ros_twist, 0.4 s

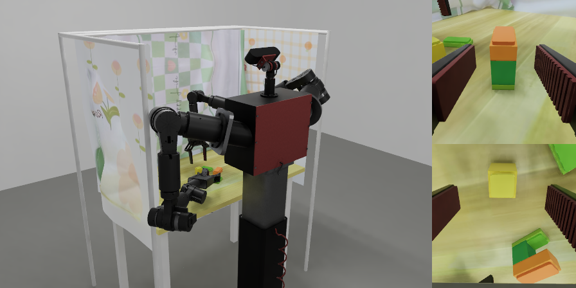R 516 -95 79, -16 3 -99, -17 -98 0, 77. L 342 -58 73, 49 -85 -21, -87 -50 1, 54. Camera -1040 1084 895, 72 -60 -34, -64 -77 0

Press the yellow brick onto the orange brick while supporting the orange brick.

right_twist: {linear: {x: 0.005, y: 0.001, z: -0.008}, angular: {x: 0.00, y: 0.00, z: 0.01}}
right_gripper: {position: 0.078}
left_twist: {linear: {x: 0.015, y: -0.018, z: -0.006}, angular: {x: 0.00, y: 0.00, z: 0.00}}
left_gripper: {position: 0.056}
